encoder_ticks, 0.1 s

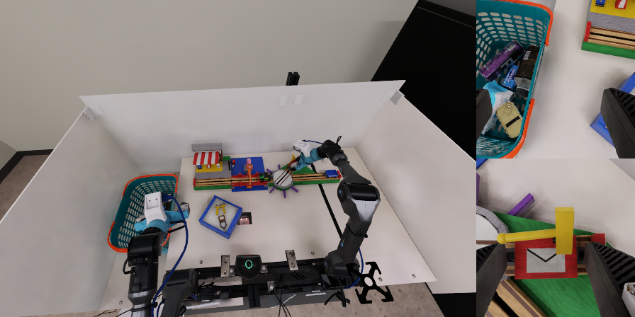R joints -9 118 -95 29 56 -65, 495 -258 76, 35 35 -87, 70 -72 -1, 64. L joints 2 39 -47 5 57 -7, 213 326 225, 70 12 -71, 17 -99 1, 90. Camera -68 77 866, 62 -3 -79, -7 -100 -1
1941,3393,966,2381,2685,1311,64,2073,2494,1517,2108,2698,1972,90

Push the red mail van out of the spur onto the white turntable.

1947,3395,974,2382,2671,1309,65,2073,2494,1517,2108,2698,1972,90
